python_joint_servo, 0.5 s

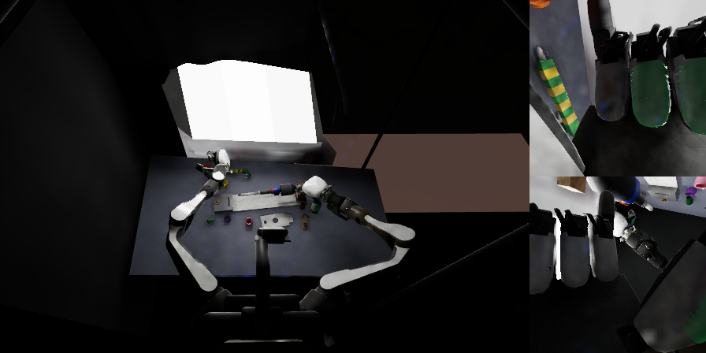R joints -36 -48 62 -25 27 -33, 448 -171 120, -11 56 -82, -86 -47 -21, 91, tips 25 133 70, 28 15 79, 19 75 5, 35 73 -7, 50 72 -24. L joints 25 -85 107 88 18 28, 658 298 95, 21 43 -88, 92 -39 3, 56, tips 37 -119 67, 38 -38 71, 19 -76 8, 34 -74 -5, 46 -74 -24. Camera -182 24 1294, 54 -1 -84, 0 -100 1
right.servo_j([-0.628, -0.839, 1.080, -0.439, 0.469, -0.568])
right.gripper.move(0.091)
right.move_thumb(0.025, 0.133, 0.070)
right.move_index(0.028, 0.015, 0.079)
right.move_middle(0.019, 0.075, 0.005)
right.move_ring(0.035, 0.073, -0.007)
right.move_little(0.050, 0.072, -0.024)
left.servo_j([0.434, -1.481, 1.859, 1.537, 0.309, 0.484])
left.gripper.move(0.056)
left.move_thumb(0.037, -0.119, 0.067)
left.move_index(0.038, -0.038, 0.071)
left.move_middle(0.019, -0.076, 0.008)
left.move_ring(0.034, -0.074, -0.005)
left.move_little(0.046, -0.074, -0.024)

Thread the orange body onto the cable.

right.gripper.move(0.095)
right.move_thumb(0.025, 0.133, 0.071)
right.move_index(0.028, 0.016, 0.079)
left.servo_j([0.482, -1.519, 1.928, 1.628, 0.291, 0.426])
left.gripper.move(0.062)
